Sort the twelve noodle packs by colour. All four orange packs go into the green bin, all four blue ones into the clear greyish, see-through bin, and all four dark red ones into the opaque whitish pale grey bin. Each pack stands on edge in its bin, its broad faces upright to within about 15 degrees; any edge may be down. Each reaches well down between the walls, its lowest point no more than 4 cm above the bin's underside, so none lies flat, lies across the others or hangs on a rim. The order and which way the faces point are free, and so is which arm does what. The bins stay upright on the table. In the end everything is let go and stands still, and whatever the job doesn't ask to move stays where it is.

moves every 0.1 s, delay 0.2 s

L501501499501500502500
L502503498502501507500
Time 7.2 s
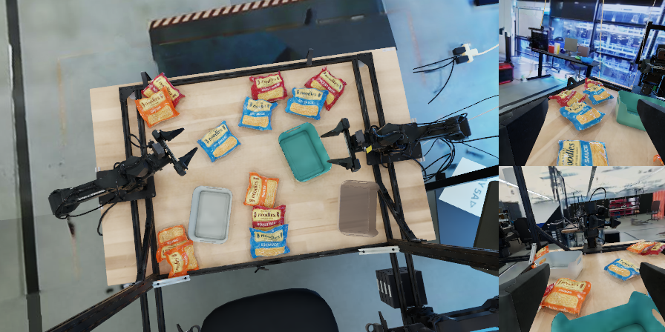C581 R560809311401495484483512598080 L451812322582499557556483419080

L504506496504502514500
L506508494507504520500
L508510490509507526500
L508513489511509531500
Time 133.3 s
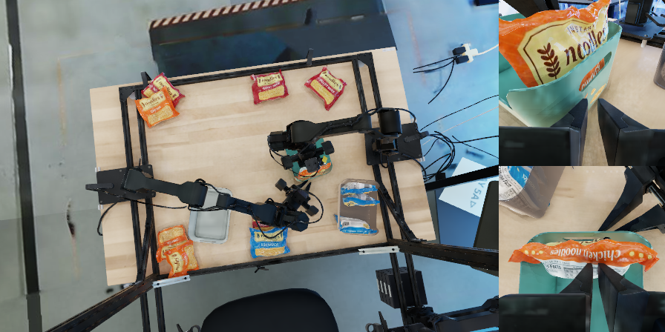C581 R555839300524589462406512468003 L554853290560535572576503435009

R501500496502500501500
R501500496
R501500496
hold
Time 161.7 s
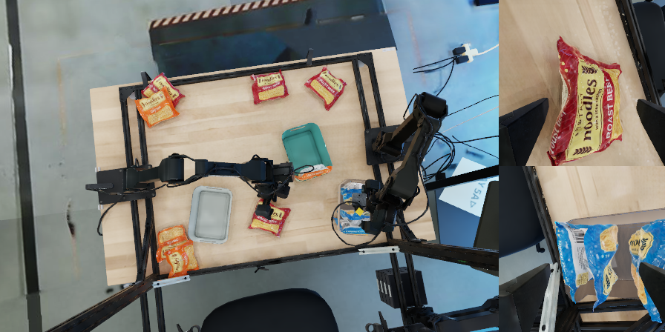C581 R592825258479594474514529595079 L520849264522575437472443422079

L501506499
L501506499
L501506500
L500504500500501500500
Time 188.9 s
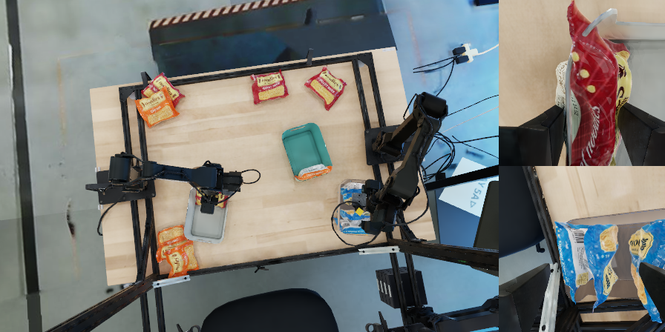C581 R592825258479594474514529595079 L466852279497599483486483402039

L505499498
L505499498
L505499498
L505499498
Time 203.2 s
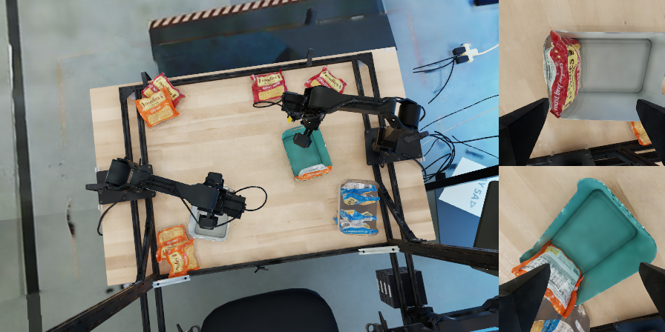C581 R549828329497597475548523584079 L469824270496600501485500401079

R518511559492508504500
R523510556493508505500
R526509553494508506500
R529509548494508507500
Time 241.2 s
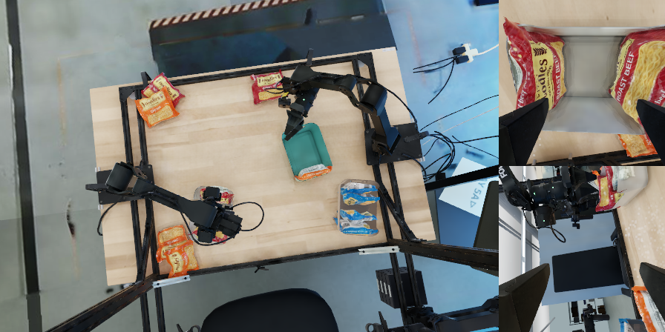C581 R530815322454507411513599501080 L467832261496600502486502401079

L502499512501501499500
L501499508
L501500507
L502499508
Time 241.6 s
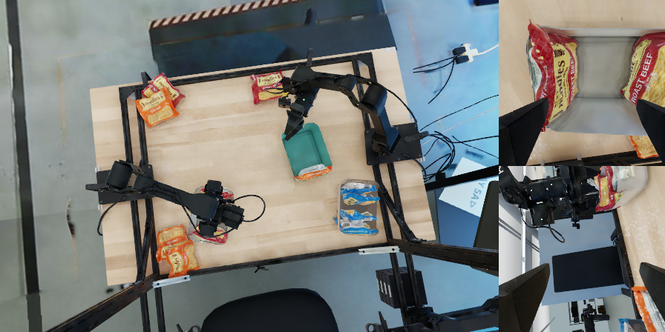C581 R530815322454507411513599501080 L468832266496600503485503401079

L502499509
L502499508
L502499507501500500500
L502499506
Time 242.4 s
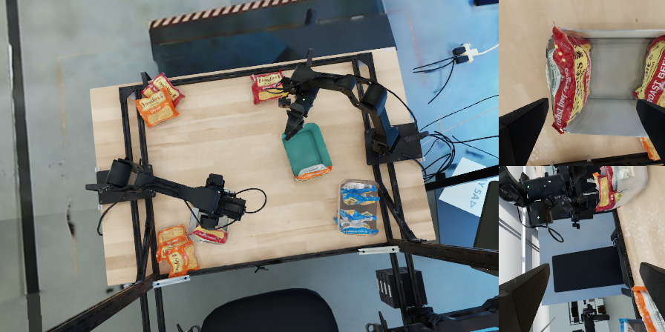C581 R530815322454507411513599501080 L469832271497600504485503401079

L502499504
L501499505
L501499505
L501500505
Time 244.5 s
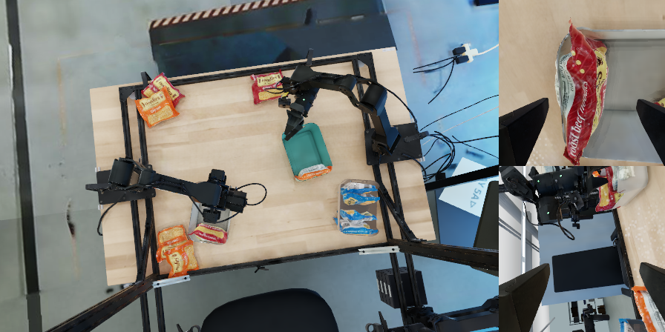C581 R530815322454507411513599501080 L470841276497600505485505401079

L500510501502499500500
L500511501503499500500
L500513501503500500500
L500512501
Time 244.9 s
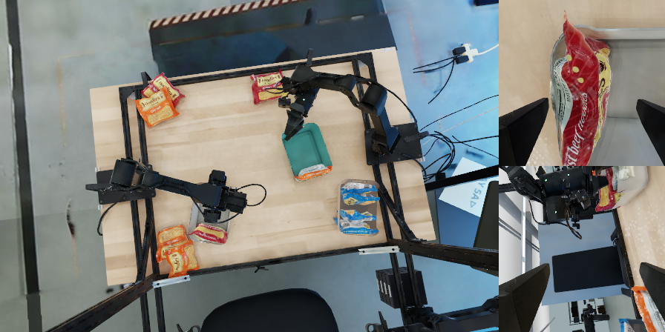C581 R530815322454507411513599501080 L470846276497600507485507401079

L500510501502500499500
L500509501503500500500
L499509501503500500500
L500508500502500500500
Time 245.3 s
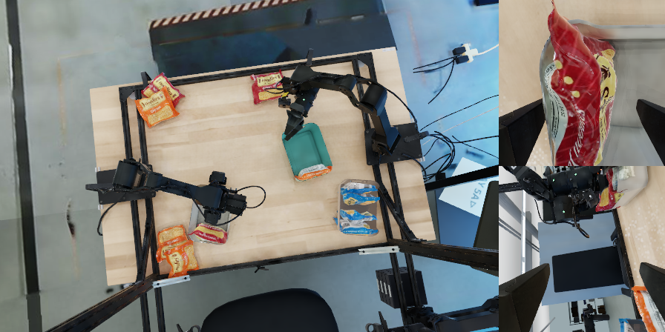C581 R530815322454507411513599501080 L470851277498599511485510402079

L500507501502500499500
L500506500
L500505501503500500494
L501504502505500500494
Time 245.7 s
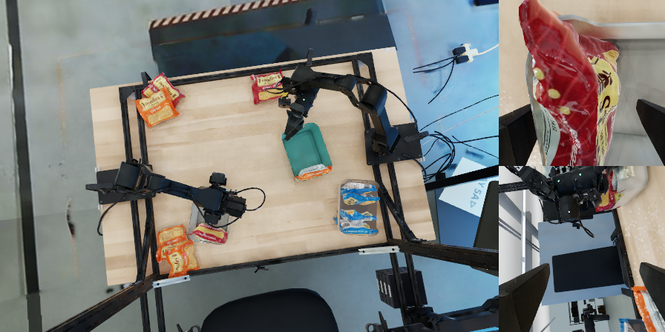C581 R530815322454507411513599501080 L470854277499599514485513402079

L501504502505500499500
L500505503505500499500
L500504503504499499500
L500502503506500499495
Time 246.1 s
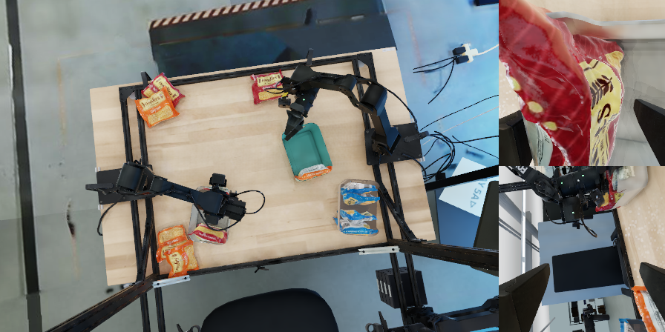C581 R530815322454507411513599501080 L470856277499598520484519403074

L501500505508500499495
L501500505509500499500
L501500505508500498492
L501500505507500498492
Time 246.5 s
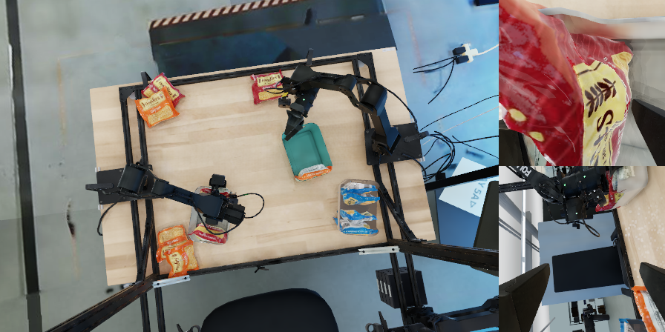C581 R530815322454507411513599501080 L470856279501596529485528405070

L501500505507500499486
L501500505506500499490
L500500503504500500493
L499500502502500500495
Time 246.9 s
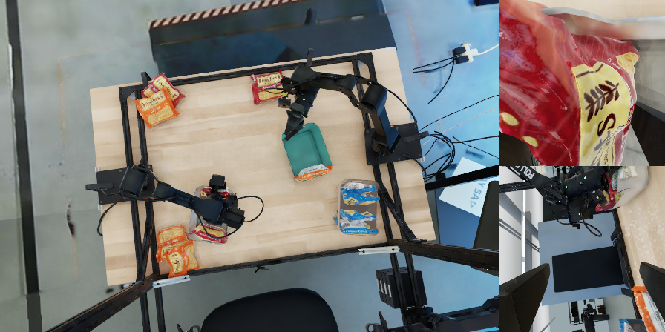C581 R530815322454507411513599501080 L471856281503593538485538409060

L500500501500500500495
L499500500500500500495
L499500501500500501505
hold
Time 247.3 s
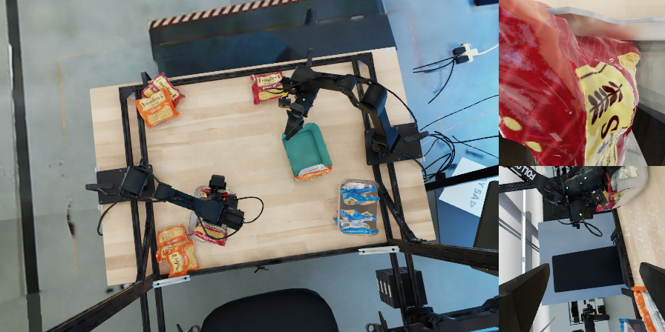C581 R530815322454507411513599501080 L471856281503592540485540409058

hold
hold
hold
L500499499497500500514
L500498498494500501510
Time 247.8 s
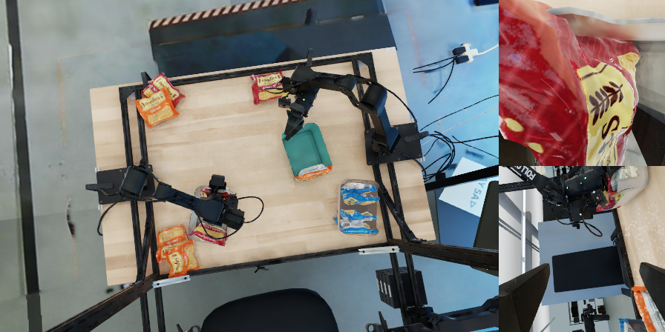C581 R530815322454507411513599501080 L471856281503592539486539409058

L500497498493500501519
L500496497492500501512
L500493494489500502508
L499489490486500502500
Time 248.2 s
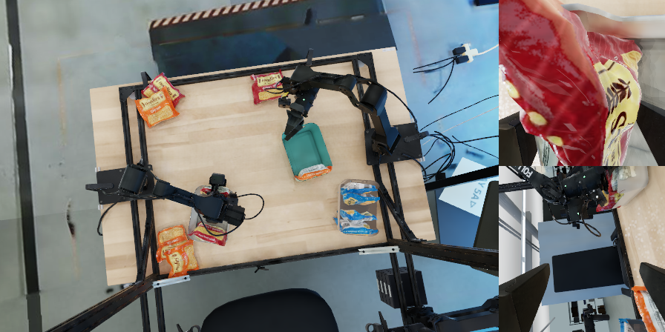C581 R530815322454507411513599501080 L470856281501594533485533407075

L499490490488500501500
L499489493491500501500
L500487495493500501500
L500485496493500501500
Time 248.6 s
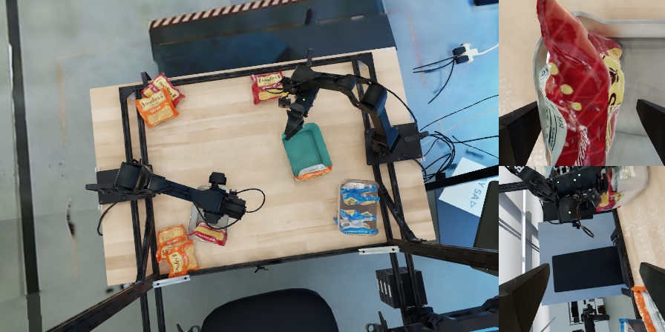C581 R530815322454507411513599501080 L470852278499598518485517403079

L501486496494500500500
L501485497495500500500
L500485498496500500500
L500484498496500500500
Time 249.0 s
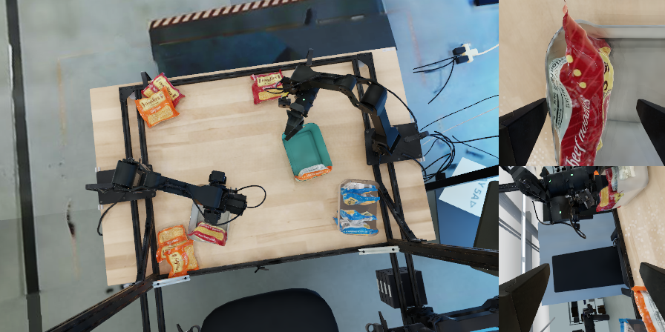C581 R530815322454507411513599501080 L470847276497600509485509401079

L500485498496500500500
L501488498
L500488499498500500500
L501485498
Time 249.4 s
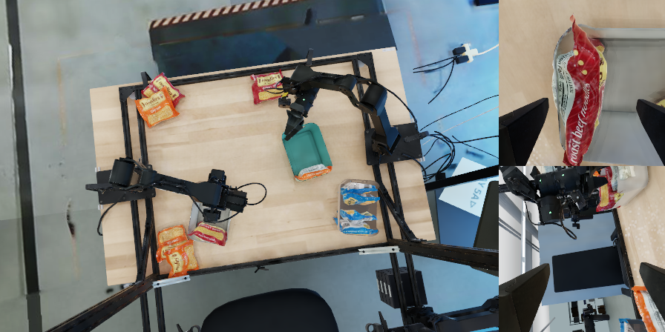C581 R530815322454507411513599501080 L470841276497600505486504401079

L500483497497500500500
L500484498
L500489498
L500490495
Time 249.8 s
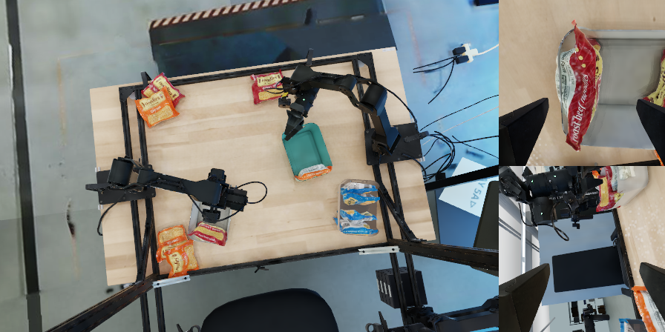C581 R530815322454507411513599501080 L470836275496600502486501401079

L499490490498500500500
L499489489
L499489489
L499490489
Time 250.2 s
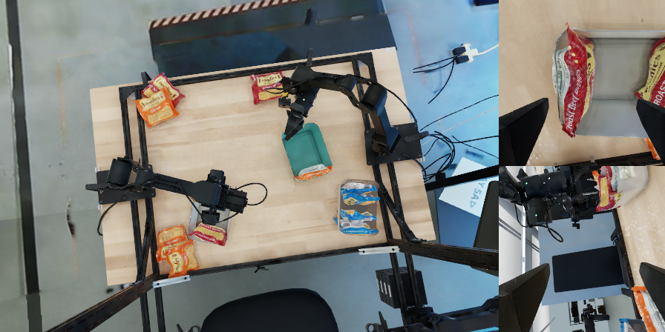C581 R530815322454507411513599501080 L470832273496600501485500401079

L498493490
L499494492
L499496493
L500496493
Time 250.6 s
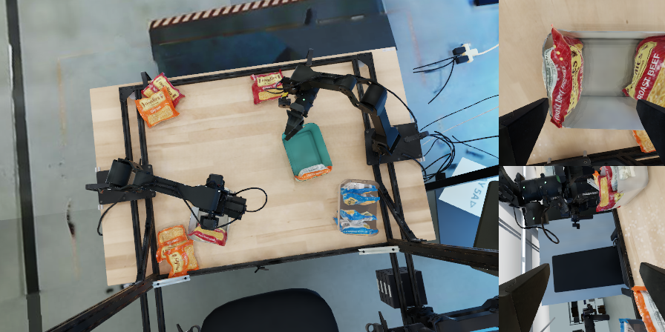C581 R530815322454507411513599501080 L469829269496600500485500401079

L499497494
L500497494
L500498495
L500498495
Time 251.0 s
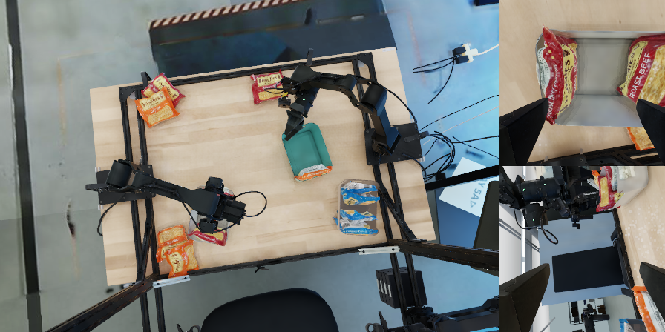C581 R530815322454507411513599501080 L469827267496600500485500401079

L499498495
L500497495
L500497495
L500497496
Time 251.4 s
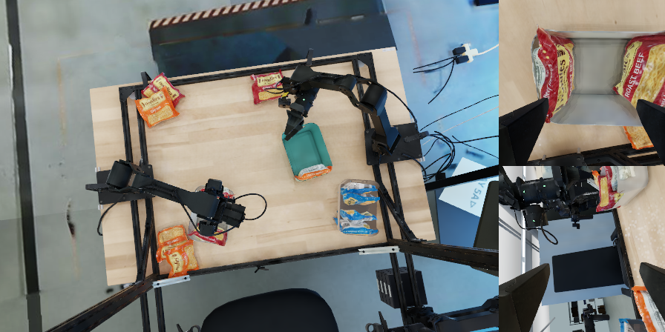C581 R530815322454507411513599501080 L469827265496600500485500401079

L499497495
L500498495
L500498495
L499498496
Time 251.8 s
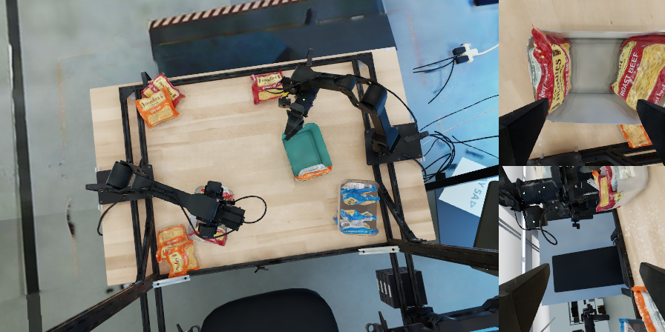C581 R530815322454507411513599501080 L468826263496600500485500401079

L500498498
hold
hold
hold
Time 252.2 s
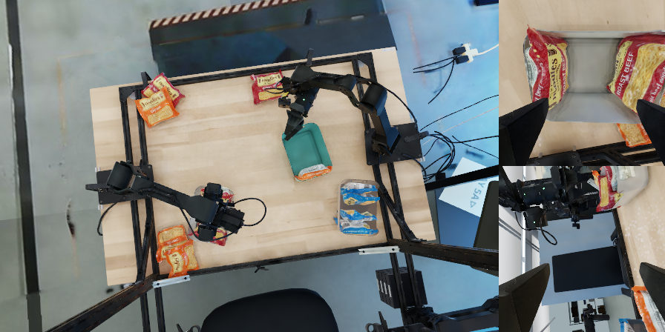C581 R530815322454507411513599501080 L468825262496600500485500401079

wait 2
L499502494
L497504488499500500500
L497505485
L497505486498500500500
L497505486
L497506486
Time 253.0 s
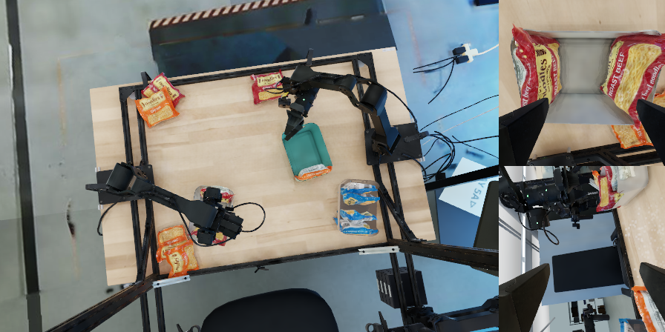C581 R530815322454507411513599501080 L467827258496600500485499401079

L498504489
L497505489499500501500
L497505488
L497507486498500500500
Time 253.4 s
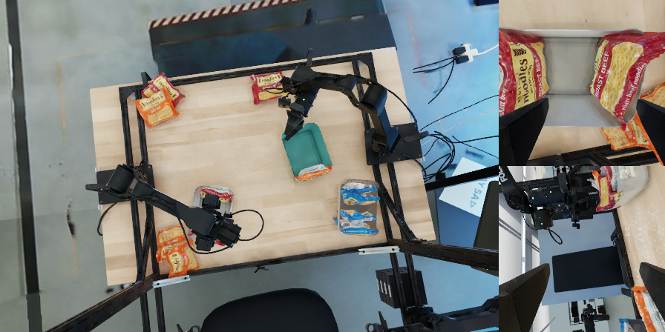C581 R530815322454507411513599501080 L466829253496600498485498401079

L497507487
L497507487
L497507487499500500500
L498504491
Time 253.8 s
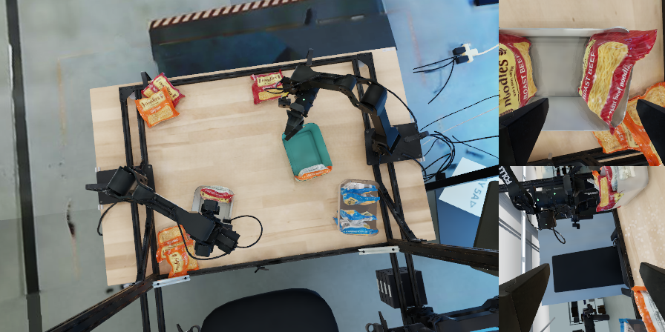C581 R530815322454507411513599501080 L465831248496600497485496401079

L499508495
L500512497499500501500
L499515497
L499514496498500500500
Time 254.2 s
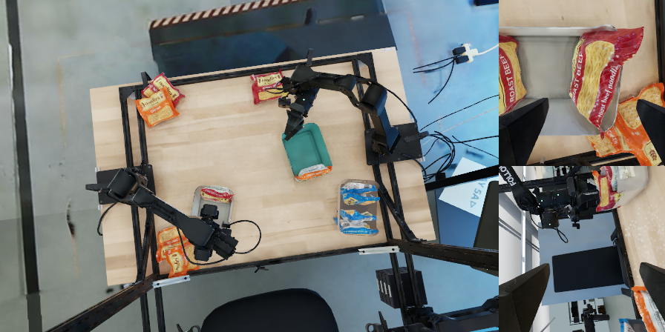C581 R530815322454507411513599501080 L465834244496600496485495401079

L499510498
L499510499
L500512499499500501500
L500515499
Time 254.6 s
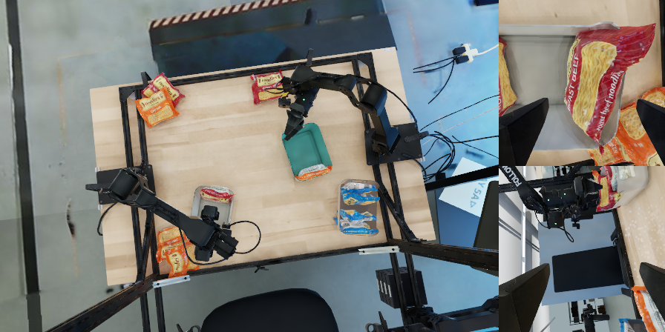C581 R530815322454507411513599501080 L464839243496600494485493401079

L500515500498500500500
L500512500
L500511499496500500500
L500510498494500501500
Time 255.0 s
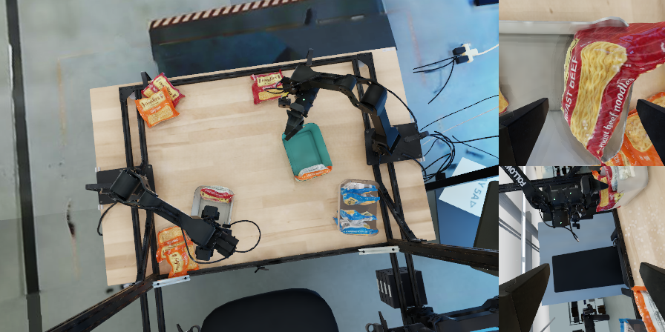C581 R530815322454507411513599501080 L464844243495600492486492401079

L500510498493500501500
L499509499494500501500
L499509499495500501500
L500507499495500501500
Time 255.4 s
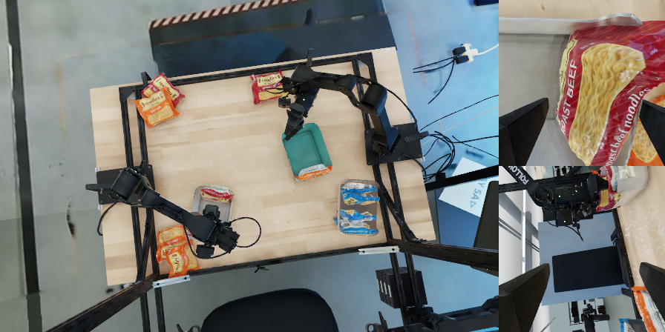C581 R530815322454507411513599501080 L464849243494599485486484402079

L499507498495500501500
L500507499496500501500
L500506499496500501500
L499505499496501500500
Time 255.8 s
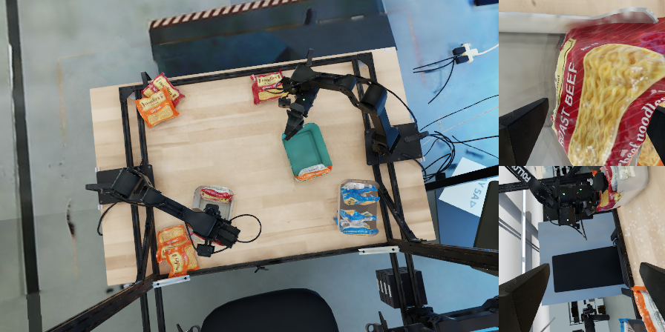C581 R530815322454507411513599501080 L464852242493597478487477404079

L499505498496500500500
L500505499496500501500
L500502499
L499502499493500501500
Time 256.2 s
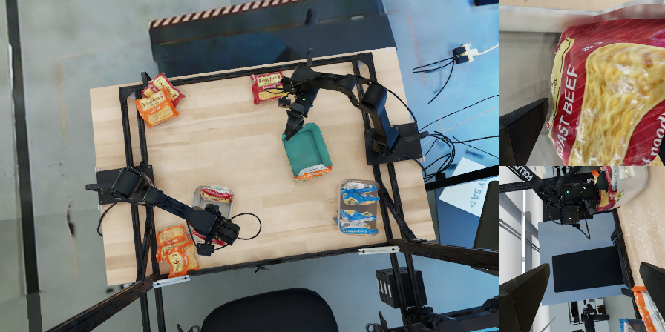C581 R530815322454507411513599501080 L464854242492596473487472405079

L499503497488500502500
L500502497485500502500
L499500496484500502500
L499499497485500502500
